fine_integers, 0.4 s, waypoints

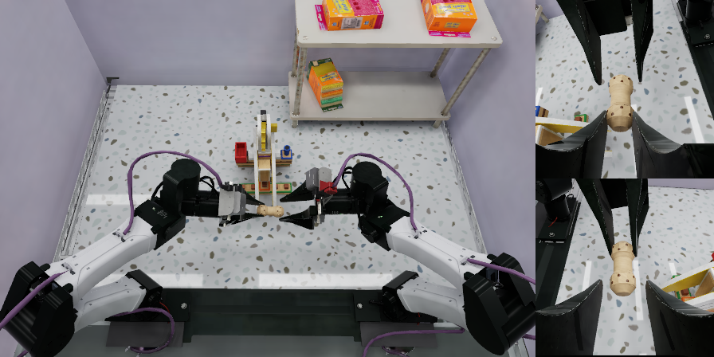R 184 -26 196, 3 99 -11, 100 -2 7, 43. L 181 32 193, 3 -98 -22, -96 3 -27, 26. Camera -170 15 961, 49 0 -87, 0 -100 1
18433,-2631,19576,-12723,-13281,-12229,4314,18068,3171,19330,12320,-15763,12954,2597

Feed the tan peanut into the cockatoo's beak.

18164,-5884,19301,-12998,-13231,-11898,4426,18071,3173,19348,12320,-15775,12950,0
